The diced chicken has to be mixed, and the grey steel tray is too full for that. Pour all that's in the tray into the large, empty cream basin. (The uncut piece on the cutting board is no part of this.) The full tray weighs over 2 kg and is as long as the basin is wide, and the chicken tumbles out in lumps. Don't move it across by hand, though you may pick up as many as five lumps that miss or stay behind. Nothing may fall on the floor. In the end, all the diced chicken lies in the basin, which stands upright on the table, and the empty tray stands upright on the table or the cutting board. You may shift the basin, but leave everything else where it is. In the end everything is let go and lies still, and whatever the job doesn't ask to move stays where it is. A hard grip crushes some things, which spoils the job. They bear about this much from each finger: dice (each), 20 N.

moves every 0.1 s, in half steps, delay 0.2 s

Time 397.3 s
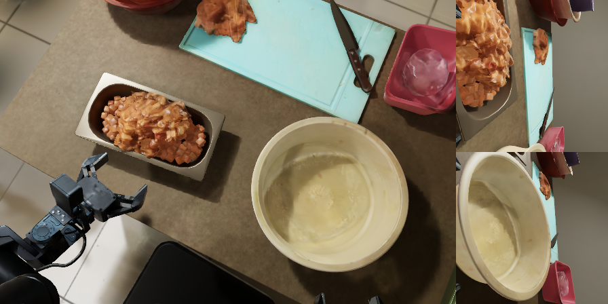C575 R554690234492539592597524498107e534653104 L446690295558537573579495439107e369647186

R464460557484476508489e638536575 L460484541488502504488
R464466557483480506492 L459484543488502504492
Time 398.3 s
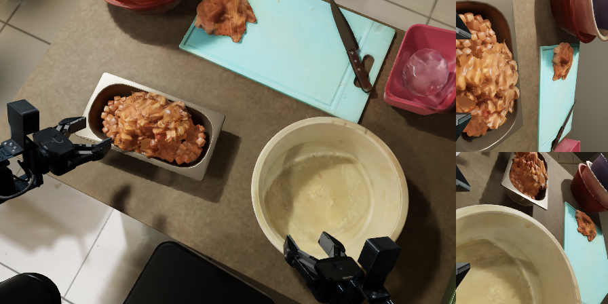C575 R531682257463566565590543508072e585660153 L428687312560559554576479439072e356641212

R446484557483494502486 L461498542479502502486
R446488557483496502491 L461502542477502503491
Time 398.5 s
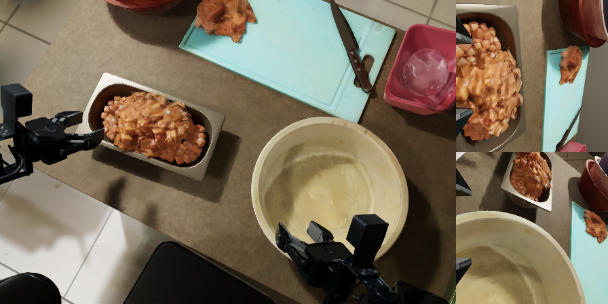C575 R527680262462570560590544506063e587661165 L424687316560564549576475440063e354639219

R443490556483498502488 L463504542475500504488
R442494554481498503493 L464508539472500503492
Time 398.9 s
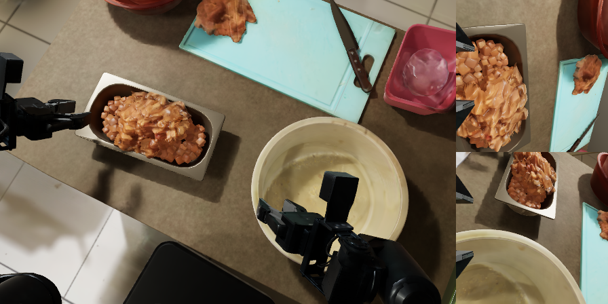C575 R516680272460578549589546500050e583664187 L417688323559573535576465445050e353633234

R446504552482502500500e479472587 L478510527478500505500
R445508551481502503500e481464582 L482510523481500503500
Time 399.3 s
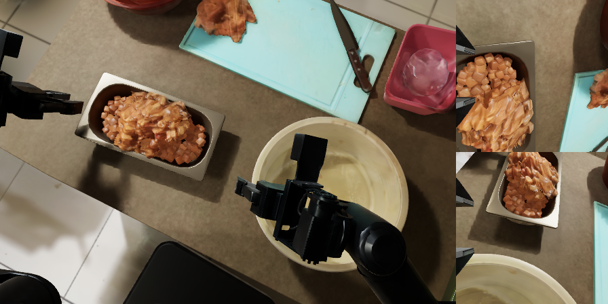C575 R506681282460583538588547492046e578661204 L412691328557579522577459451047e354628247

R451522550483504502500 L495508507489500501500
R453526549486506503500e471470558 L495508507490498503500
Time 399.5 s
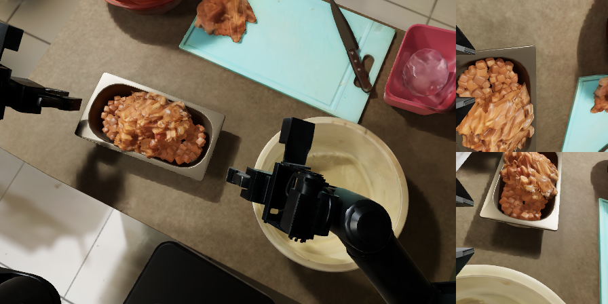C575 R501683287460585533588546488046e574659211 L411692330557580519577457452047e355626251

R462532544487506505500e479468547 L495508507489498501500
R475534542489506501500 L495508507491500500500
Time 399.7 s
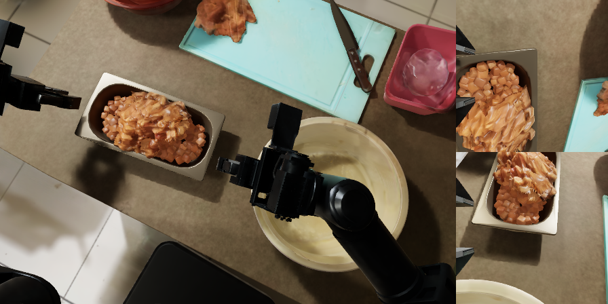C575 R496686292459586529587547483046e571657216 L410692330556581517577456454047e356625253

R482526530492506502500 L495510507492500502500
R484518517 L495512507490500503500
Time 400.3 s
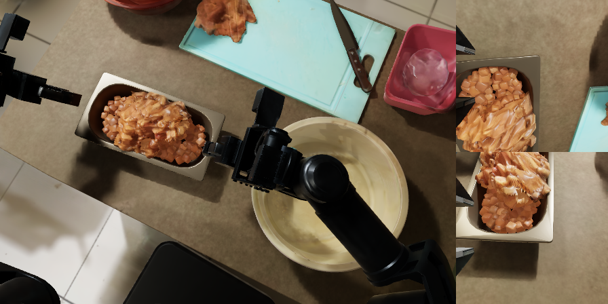C575 R491693299458587526585548477046e566654223 L409695333554583509578454459047e359623261

R494514510498504501500 L498512505489500501500
R493514508 L495514507491498505500
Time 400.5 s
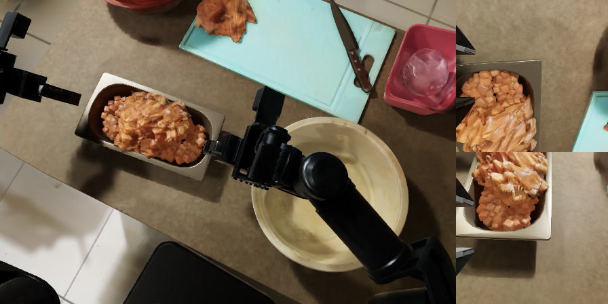C575 R492694300458587525585547476046e566653224 L409695333555584506578452461047e361622263

R495514507499502503500 L496514505491498505500
R495516507e500492504 L500512504490498503500
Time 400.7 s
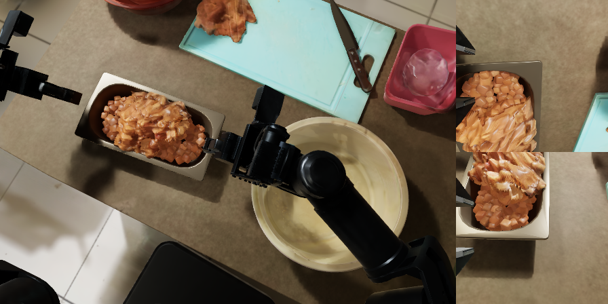C575 R491695301459587526584547475046e565653224 L408697334553585504579452463047e362621266

R496518506498504501500e500492504 L500510504489500501500
R499516507 L500510504489500501500
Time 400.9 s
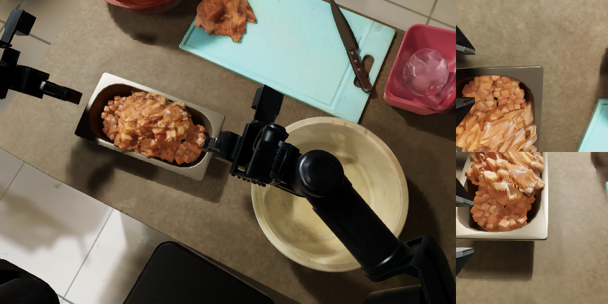C575 R490697302457587526583549474046e565653224 L408698334552585501580452465047e364621268

R499514507499502503500 L496514505491498505500
R497514508 L497514504493498504500
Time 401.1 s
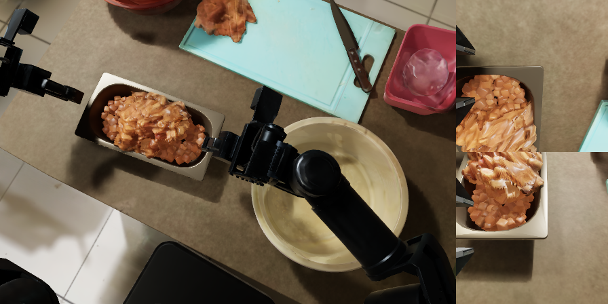C575 R490698303458587526583548473046e565653225 L408699335553585498580450466047e366620271

R500512504 L500508500
R497512504500502500500 L502508499494500501500
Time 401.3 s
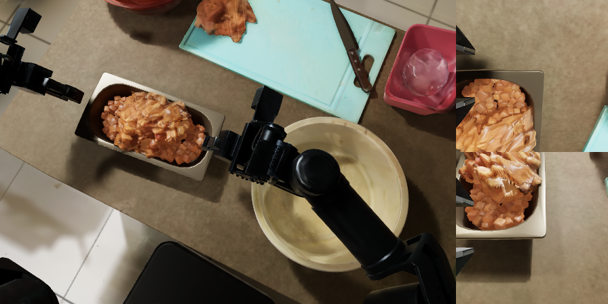C575 R490699304457587526583549472046e565653225 L408700335551586497581451468047e367620273

R497514504501504502500 L501508502492498502500
R496512502e503494501 L501508502494498501500
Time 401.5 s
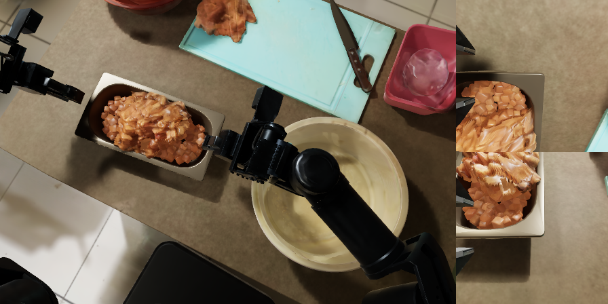C575 R490700304457587526582549472046e564653225 L408701335551586495581450469047e368620274

R499508498e504490503
R504502500
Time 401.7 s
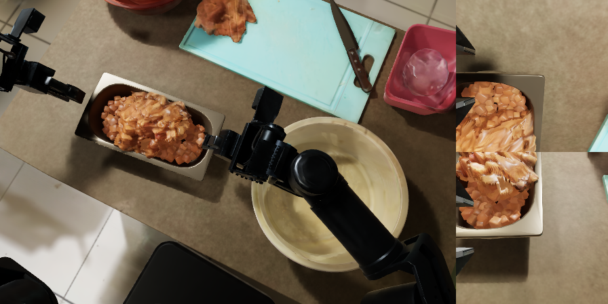C575 R489702304456586527581550471046e564653225 L408701335550586494582450471047e369619275

hold
hold
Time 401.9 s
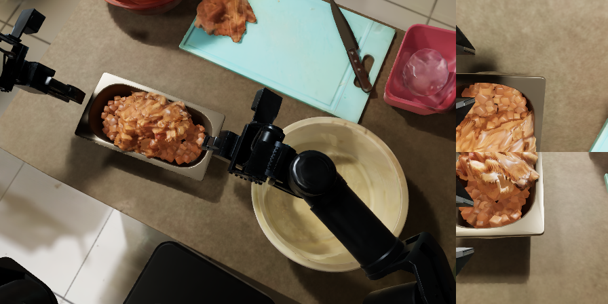C575 R490702304457586527582550471046e565652225 L408702335550586493582450471047e370619276

hold
R501512506 L513512503
R499524512 L524526503
R497532513 L525532501
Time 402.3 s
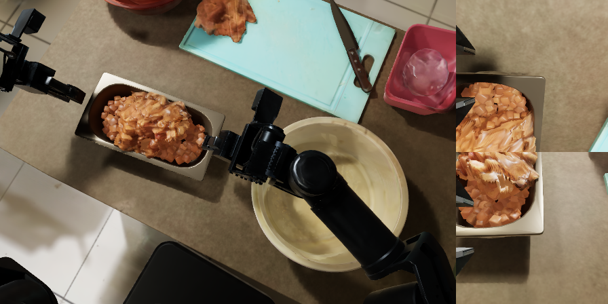C575 R490702305457586527581550471046e564652225 L409702336551586494581449471047e370620276

R491530509 L519532497
R494520505 L510520497
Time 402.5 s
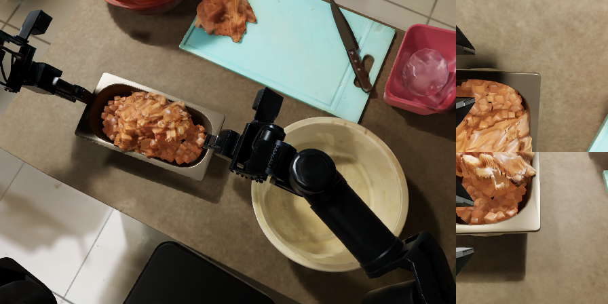C575 R490705306457586527582550471046e563653226 L412705336551586494581449471047e371620277

R490518503 L507518496
R491520505 L511518499
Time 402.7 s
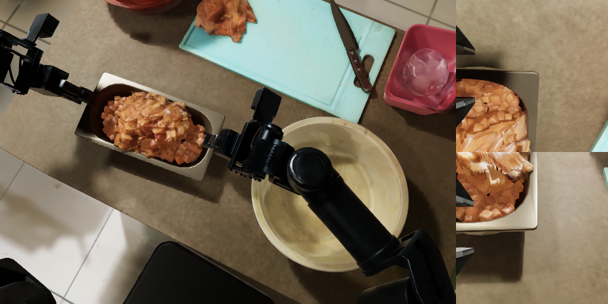C575 R490707307457586527582550471046e562653227 L413708336551586493581450471047e372620278

R487520502 L508518498
R491512500 L504510498
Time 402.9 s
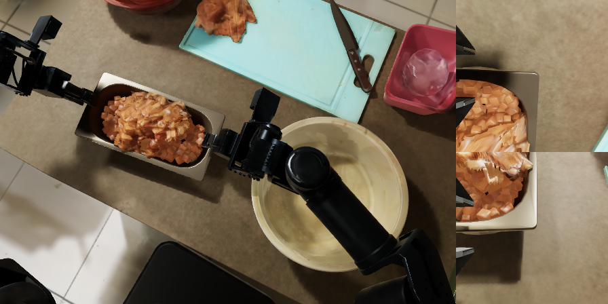C575 R489709308457586527582550471046e561653227 L414709336551586493581449471047e372621279

R492510502e497490508 L504510498
R493514504e496490509 L506512499
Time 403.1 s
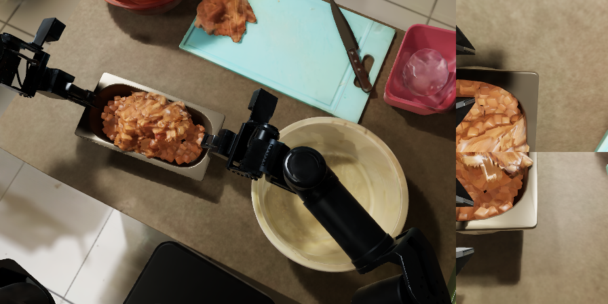C575 R488710308457586527582550471046e560653227 L415710336551586493581450471047e373621279

R496514505 L505514497
R493512504 L505514497
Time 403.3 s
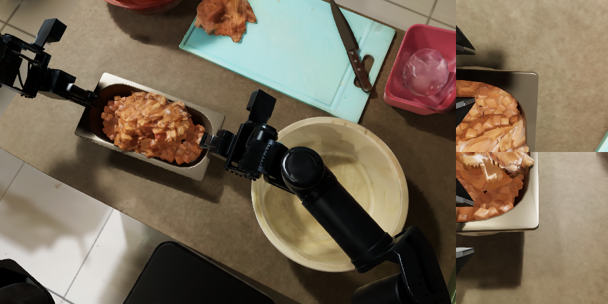C575 R488712308457586527581550471046e560653228 L416711336551586493581450471047e373621279

R495508503 L505510497
R496506500500500500460 L502504499501502502460
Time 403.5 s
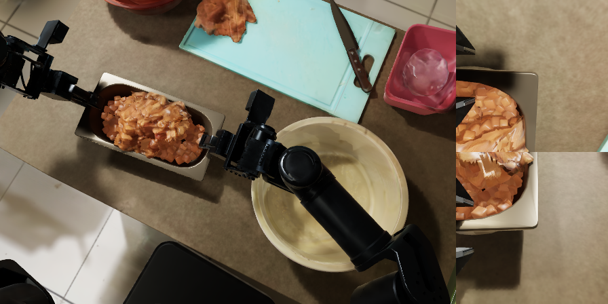C575 R487713309457586527582550471046e560652228 L416713336551586493581450471047e373621280

R497504499500500500460 L500500500501502502460
R497502499498500501466 L500500500500502500465
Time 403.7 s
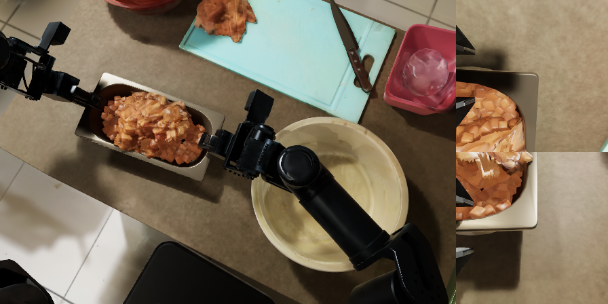C575 R487713309457586527582550471035e559652229 L416713335551586493581450471036e374621280

R499504498497500499485 L500500500500500500484
R500504500499500498485 L500500500500500500484
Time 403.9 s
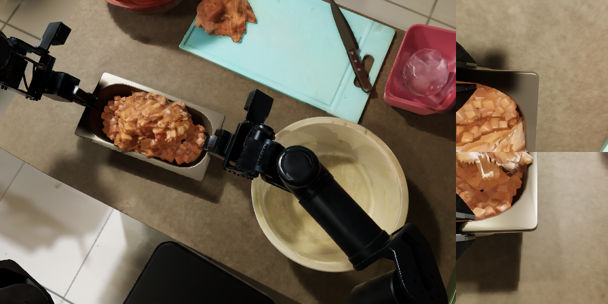C575 R487713309456586527581551471017e559652229 L416713335551586493581450471018e374621280

R500504500500500500485 L500500500500500500484
hold
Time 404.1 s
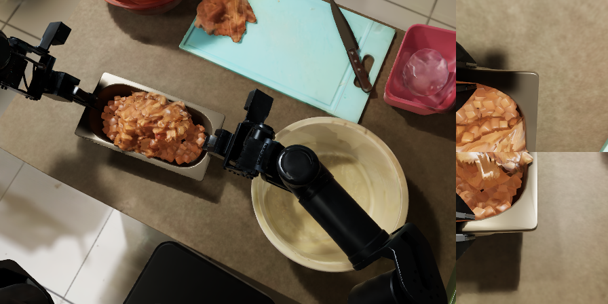C575 R487713309457586527581550471017e559652229 L416713335551586493581450471018e374621280

hold
hold
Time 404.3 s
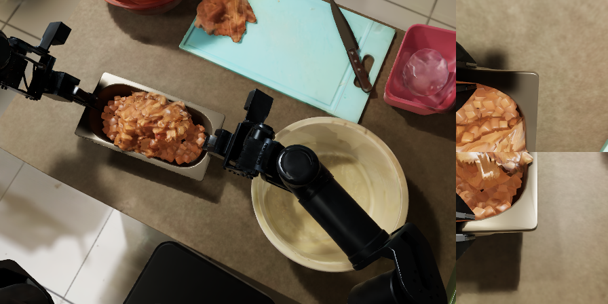C575 R487713309457586527582550471017e559652229 L416713335551586493581450471018e374621280

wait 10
R499490498 L500488500
R501478497 L500476500
R502454499 L503452501
R505432506 L507432510
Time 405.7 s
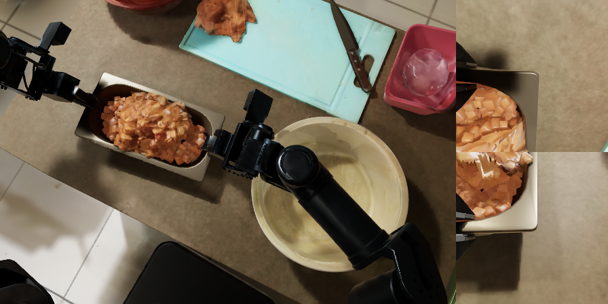C575 R486713307457587526582549471017e559652229 L416713334550586491582450471017e373621279

R514404511505502502490 L517410516507500496490
R521390510507504501490 L526396516509500495490
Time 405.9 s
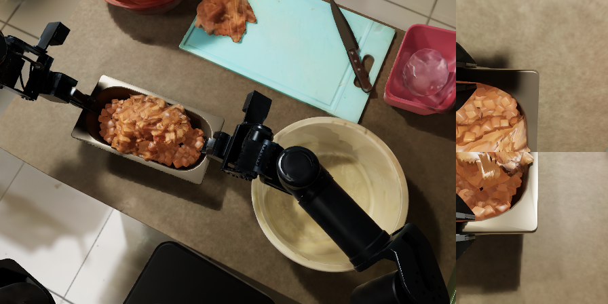C575 R486709306457587524582549470016e561651228 L416708333549587490582451471017e372620278

R537386501511506499490 L543392514511502495490
R548386493513508498490 L557392511512504492490
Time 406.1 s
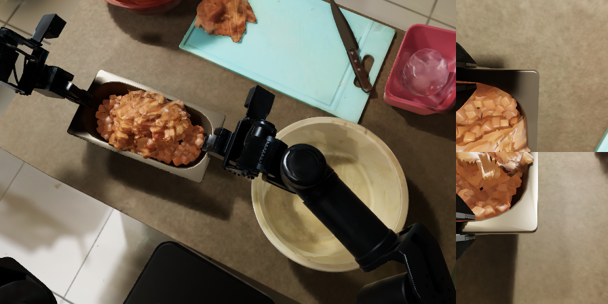C575 R488700306458587525582549470016e564649228 L418699333548587491582451470017e371619277

R557404489511508499490 L566410506512508492490
R557420489512508501490 L568426506512508492490
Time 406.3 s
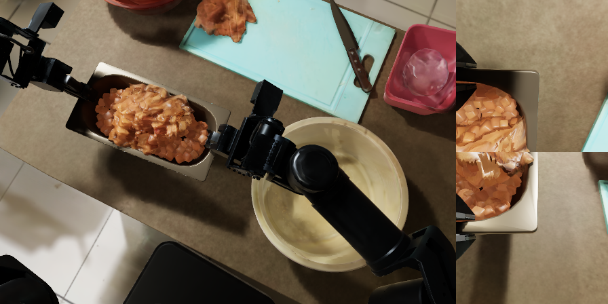C575 R492691304460587529582548469016e568647225 L422690333549587492581451468017e371617277

R560438485511508499490 L569444503510508493490
R561444482513508498490 L571450502510506493490
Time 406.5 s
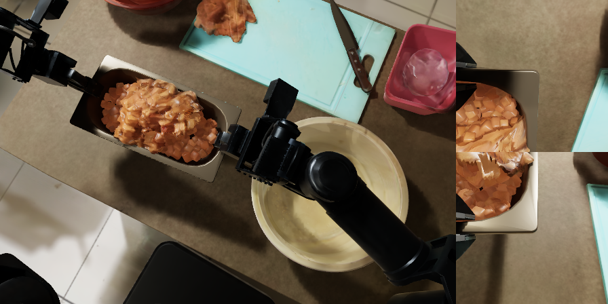C575 R498685302461586532582548468016e573645222 L429684333550586493579451464017e371616277

R560452481511508499490 L572458501511506495490
R562458480511510499490 L574462500511508495490
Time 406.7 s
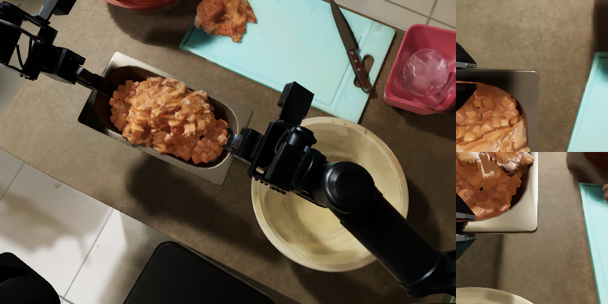C575 R503681300463586535581548468016e578645218 L435680332551586494578451461017e372615278

R562462480509510500490 L574468500508508494490
R563464479506508499490 L575470497506508495490
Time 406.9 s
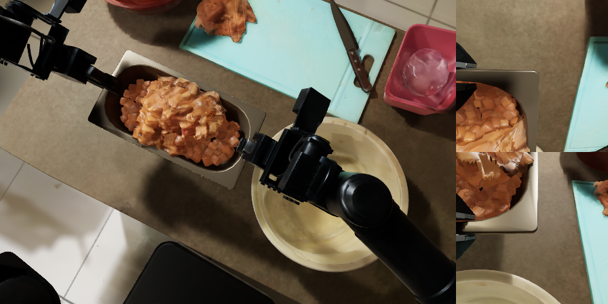C575 R509678297465586538581548466016e582644213 L442678331552585495576451457017e373615279

R563468479506508499490 L577472497504508495490
R562470477506510499490 L577474497504508495490
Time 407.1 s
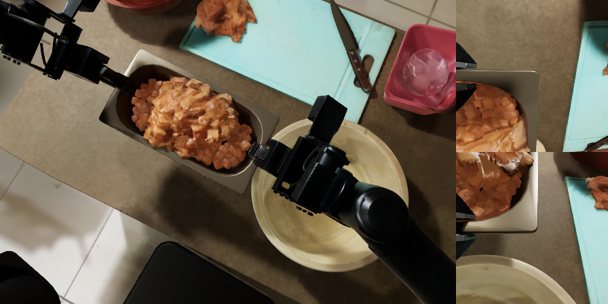C575 R515677294466585540580548465016e586643208 L449676330553585495574451454017e375614281

R562474477507510501490 L577478497504508495490
R562476477507508501490 L576480495504508495490e534474523
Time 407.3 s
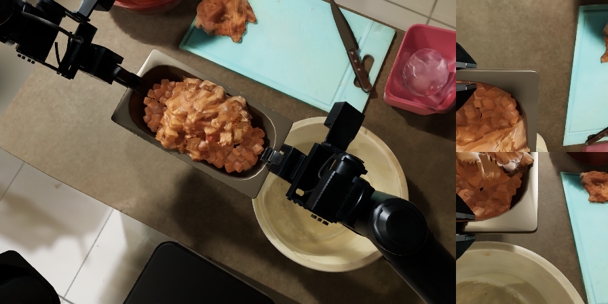C575 R521675292468585542579548463016e589642203 L456675330553585494573451452017e378612283

R564476476506508499490 L578482494503508496490e538472526
R562476477506510499490 L576478495503508496490
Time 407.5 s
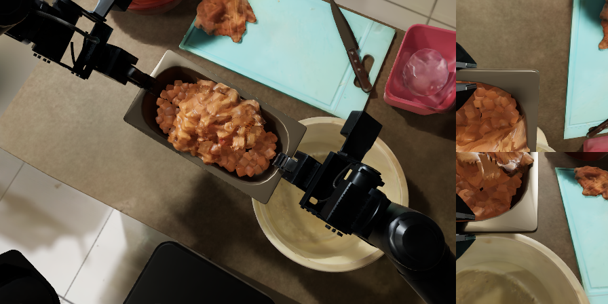C575 R527675289469585543578548461016e592641198 L463674329553584493571451449017e381611286

R563478479506510499490 L577480497503508496490
R563480479504510500490 L577484497503508496490
